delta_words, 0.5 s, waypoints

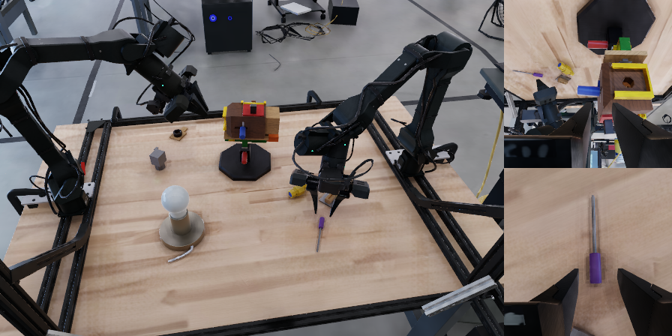R 179 682 566, -12 89 -45, -96 0 27, 32. L -123 506 751, 69 73 -1, 1 0 100, 17. Camera 726, 0 69 73, 100 0 0

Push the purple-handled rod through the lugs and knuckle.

R left 4 down 28 near 14 ccw 1 open 1 L right 0 tipaway 0 close 1
